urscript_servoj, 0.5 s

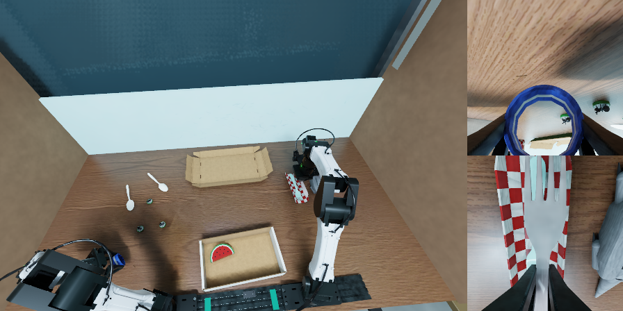R joints -10 128 110 -68 1 -12, 440 -339 81, 6 -2 -100, 2 -100 2, 9. L joints 69 109 67 -71 27 -51, 158 451 63, 32 -47 -82, 81 58 -2, 52. Camera -45 9 872, 65 -4 -76, -8 -100 -2
servoj([-0.1825, 2.2323, 1.9168, -1.1940, 0.0180, -0.2138]) # right
rq_move(229) # right
servoj([1.1984, 1.9023, 1.1777, -1.2447, 0.4787, -0.8943]) # left
rq_move(111) # left

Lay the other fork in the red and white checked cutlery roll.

servoj([-0.1769, 2.2412, 1.9161, -1.1910, -0.0105, -0.2272]) # right
rq_move(255) # right
rq_move(226) # left
